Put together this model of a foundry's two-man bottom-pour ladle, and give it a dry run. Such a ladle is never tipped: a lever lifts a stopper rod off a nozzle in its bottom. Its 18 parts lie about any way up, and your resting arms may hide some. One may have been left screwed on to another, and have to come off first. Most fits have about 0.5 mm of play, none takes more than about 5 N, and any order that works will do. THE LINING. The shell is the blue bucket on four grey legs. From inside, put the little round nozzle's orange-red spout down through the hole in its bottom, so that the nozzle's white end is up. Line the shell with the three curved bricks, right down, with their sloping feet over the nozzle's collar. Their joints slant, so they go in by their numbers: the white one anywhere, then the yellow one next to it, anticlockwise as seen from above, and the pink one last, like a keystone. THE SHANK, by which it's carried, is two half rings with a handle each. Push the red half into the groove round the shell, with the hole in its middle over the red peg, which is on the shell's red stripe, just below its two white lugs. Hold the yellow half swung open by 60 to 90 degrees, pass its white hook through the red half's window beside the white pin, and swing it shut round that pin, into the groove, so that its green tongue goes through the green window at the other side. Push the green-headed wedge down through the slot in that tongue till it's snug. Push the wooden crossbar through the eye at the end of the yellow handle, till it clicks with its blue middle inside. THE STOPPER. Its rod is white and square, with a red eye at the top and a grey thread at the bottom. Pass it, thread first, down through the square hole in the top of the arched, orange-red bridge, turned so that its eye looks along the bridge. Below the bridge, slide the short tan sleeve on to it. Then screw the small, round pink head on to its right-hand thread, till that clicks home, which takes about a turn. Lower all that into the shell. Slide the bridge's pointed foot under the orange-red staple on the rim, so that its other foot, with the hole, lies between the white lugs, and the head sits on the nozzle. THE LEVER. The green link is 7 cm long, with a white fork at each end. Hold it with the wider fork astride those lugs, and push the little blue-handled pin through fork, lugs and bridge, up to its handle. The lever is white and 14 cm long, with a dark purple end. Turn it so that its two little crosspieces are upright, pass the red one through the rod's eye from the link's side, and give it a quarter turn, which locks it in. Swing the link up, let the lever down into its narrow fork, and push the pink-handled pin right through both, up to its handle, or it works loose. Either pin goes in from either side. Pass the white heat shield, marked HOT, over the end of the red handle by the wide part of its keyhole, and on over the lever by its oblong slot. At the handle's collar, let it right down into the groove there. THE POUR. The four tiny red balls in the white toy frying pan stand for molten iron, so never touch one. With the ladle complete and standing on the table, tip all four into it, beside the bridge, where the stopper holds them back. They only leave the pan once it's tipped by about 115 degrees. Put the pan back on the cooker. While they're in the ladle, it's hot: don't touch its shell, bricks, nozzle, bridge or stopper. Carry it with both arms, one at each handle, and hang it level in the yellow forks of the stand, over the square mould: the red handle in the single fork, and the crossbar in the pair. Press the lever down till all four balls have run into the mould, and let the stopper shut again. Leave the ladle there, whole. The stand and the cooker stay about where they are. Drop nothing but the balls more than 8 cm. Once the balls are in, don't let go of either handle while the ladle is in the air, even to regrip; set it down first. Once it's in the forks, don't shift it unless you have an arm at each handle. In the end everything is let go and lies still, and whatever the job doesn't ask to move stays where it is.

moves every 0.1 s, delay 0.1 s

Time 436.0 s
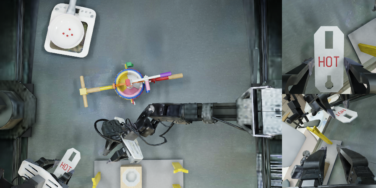C586 R479691213431531434452549573023 L444692208536593497584467457051

R563481522502495520500 L532482523470495472490
R562479521502499521500 L534480511469494473490
R561479521503501521500 L534477503467494475490
R561479521504505522500 L538470499466495477490
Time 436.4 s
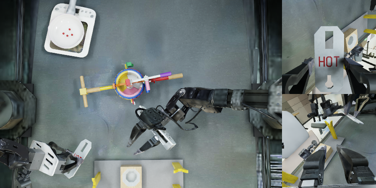C586 R496682220428515432438532572023 L455684213563572472569431480051

R561480521504507523500 L542465498466496477490
R541490514502506513500 L549465499468499478490
R520501507499503503500 L554466500469502478490
R508509502 L561480502472505482490
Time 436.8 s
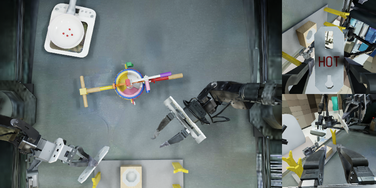C586 R513672226423499437437511577023 L473670213581529450542411515051

R505512500499500497500 L567492503474507485490
R504512501499500497500 L564516505478506492490
R504512500499500497500 L559532507481506497490
R503511501499501497500 L536526505488504500490
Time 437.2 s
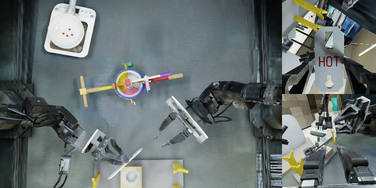C586 R513673226423499437437512577023 L496672214579504439532412536051

R502508500 L516513504493502501490
R500504500 L503504501496501501490
R500502500 L500502500
L500502501
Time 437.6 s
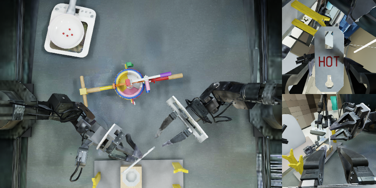C586 R514675226422500437438514577023 L500675215578501438532414539051

L500502501
L500501501
hold
hold
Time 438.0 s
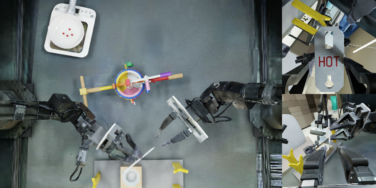C586 R514675226422500437438514577023 L500675215578500437533414540051

hold
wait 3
R494501494
R489502488
R486501484
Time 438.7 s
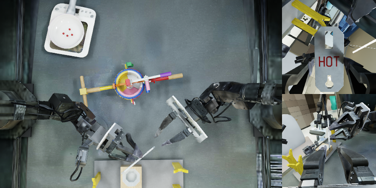C586 R513676226421500438439515578023 L500675215578500438533415541051

R484498483
R484497487
R485496489
R487497491
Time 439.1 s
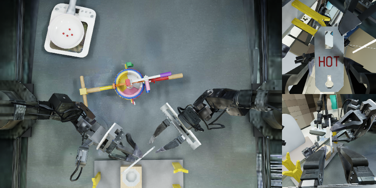C586 R509676221422501438439515578023 L500675215578500438533415541051

R488496492
R491496494
R494495496
R497496498
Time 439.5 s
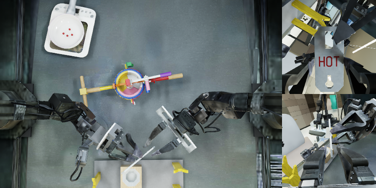C586 R506677219422501438439514578023 L500675215578500438533415541051

R497496498
R497496498
R497495498
R499496498
R499498498
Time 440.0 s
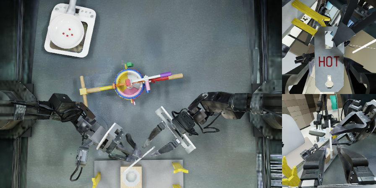C586 R506676219422500438438514578023 L500675215578500438533415541051

hold
hold
hold
hold
R500500501500501500477
